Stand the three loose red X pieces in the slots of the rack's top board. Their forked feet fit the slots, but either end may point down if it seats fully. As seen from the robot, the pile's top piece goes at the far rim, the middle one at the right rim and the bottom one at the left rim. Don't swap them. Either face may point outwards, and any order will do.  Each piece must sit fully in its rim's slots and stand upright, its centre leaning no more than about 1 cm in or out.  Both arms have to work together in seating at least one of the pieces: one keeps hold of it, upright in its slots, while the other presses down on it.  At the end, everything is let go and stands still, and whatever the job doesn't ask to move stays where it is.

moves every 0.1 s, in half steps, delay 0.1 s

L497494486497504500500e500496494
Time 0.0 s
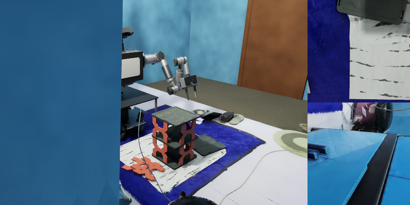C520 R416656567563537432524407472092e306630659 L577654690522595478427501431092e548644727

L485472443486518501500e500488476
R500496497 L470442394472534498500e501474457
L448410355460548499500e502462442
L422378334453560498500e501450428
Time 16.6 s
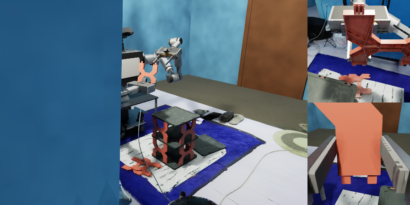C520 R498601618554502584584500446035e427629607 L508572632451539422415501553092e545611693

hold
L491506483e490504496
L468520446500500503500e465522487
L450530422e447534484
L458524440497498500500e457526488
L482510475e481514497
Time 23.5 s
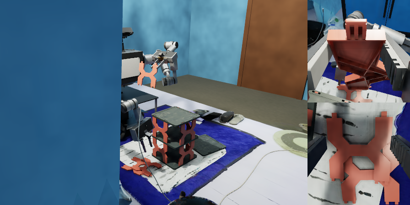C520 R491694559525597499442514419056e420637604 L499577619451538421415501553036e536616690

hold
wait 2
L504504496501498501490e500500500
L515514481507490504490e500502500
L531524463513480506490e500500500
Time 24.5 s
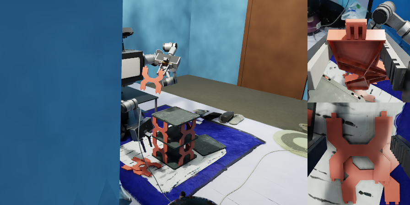C520 R491694559525597499442514420056e420637604 L511587606469547417405487528035e536616690

L595574441521446503490e499504501
L601572449517444499490e499506501
L606570458513444495490e499506501
L608562468508446491490e499506501
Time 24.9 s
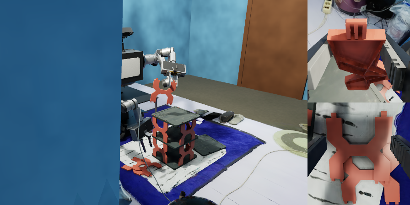C520 R491694559525597499442514420056e420637604 L533603593503559419403483484035e536617690

L604550478505448486490e499504501
L594536489502454483490e497502500
L582522494499460483490e497502500
L568512497496466483490e499502501
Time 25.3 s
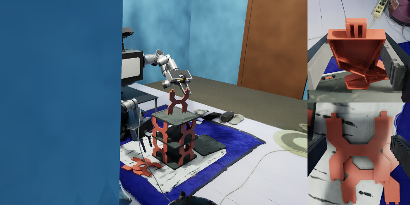C520 R491694559525597499442514420056e420637604 L554613589538559429415493448035e536618690

L552504499495476485490e499504501
L537502501495484487490e499504501
L521500500497490492490e500502500
L506500500e499498499
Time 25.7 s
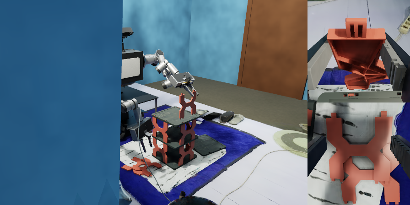C520 R491694559525597499442514420056e420637604 L565614589556552435424500435035e535619691

hold
hold
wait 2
L501504501
L502508504
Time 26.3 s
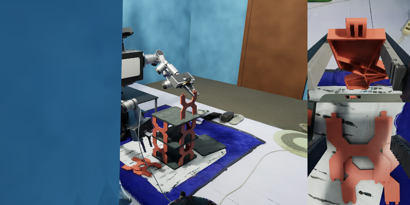C520 R491694559525597499442514420056e420637604 L565615589557552436425500434035e535619691

L503510506
L502508504
L500508503
L500508503
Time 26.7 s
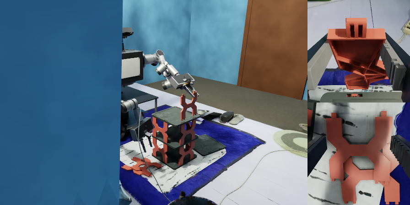C520 R491694559525597499442514420056e420637604 L566616590557552436425500434035e536621692

L500506503
L501504501
L501504501
L500506503
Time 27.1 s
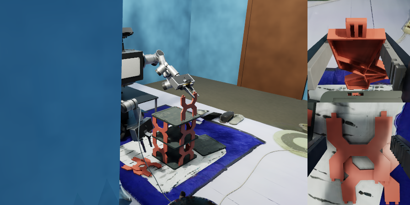C520 R491694559525597499442514420056e420637604 L566618591557552436425500434035e536622692

L500504503
L500504503
L501504501
L501504501
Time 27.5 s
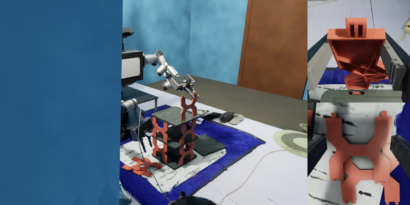C520 R491694559525597499442514420056e420637604 L566618591557552436425500434035e536622693

L500506503
L500506503
L500504503
L501504501
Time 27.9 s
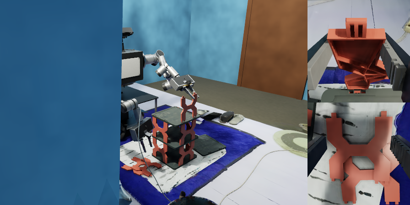C520 R491694559525597499442514420056e420637604 L566619592557552436425500434035e536623694

L501504501
hold
hold
hold
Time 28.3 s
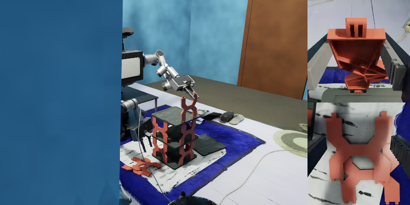C520 R491694559525597499442514420056e420637604 L566620592557552436425500434035e536624694

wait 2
L499502501
L499504501
L500506503
L500504503
L499504501
hold
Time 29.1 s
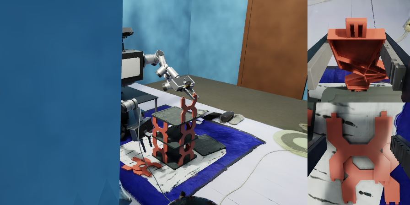C520 R491694559525597499442514420056e420637604 L566621592557552436425500434035e536624695

L499504501
hold
L500504500
L500504500
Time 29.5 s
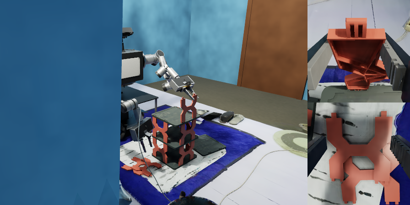C520 R491694559525597499442514420056e420637604 L566622592557552436425500434035e536625695

L500504500
L500504500
hold
hold
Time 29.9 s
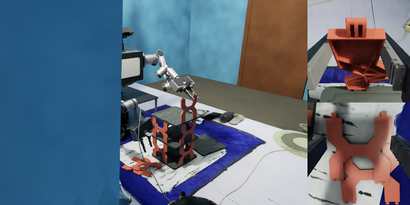C520 R491694559525597499442514420056e420637604 L566622592557551436425500434035e536625695

L500500500
hold
hold
L499500501
L497500503
L497500503
L497500503
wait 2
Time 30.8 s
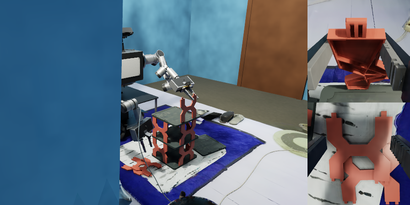C520 R491694559525597499442514420056e420637604 L566622593557551435425500434035e536626695

hold
hold
L500500500
L500502500
L500504500
L500504500
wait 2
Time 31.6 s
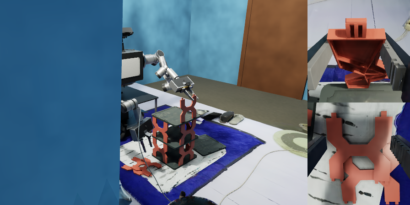C520 R491694559525597499442514420056e420637604 L565623593557551436425500434035e536626695

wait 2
L501500499
L503502497503500503490
L503500497
L503498497503500503490
L503500497
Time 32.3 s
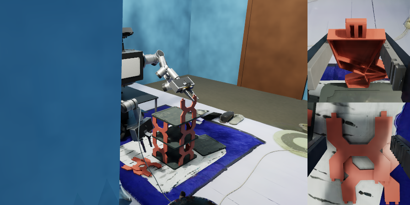C520 R491694559525597499442514420056e420637604 L566624593556553436425500434035e536625695

L501500496501500501490
L504500496503500503490
L503500497
L503500497501500501490
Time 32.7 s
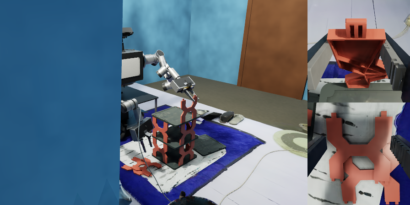C520 R491694559525597499442514420056e420637604 L567624592555555438425500434035e536624694

L503500497503500503490
L503500497
L504500496503500503490
L504500496
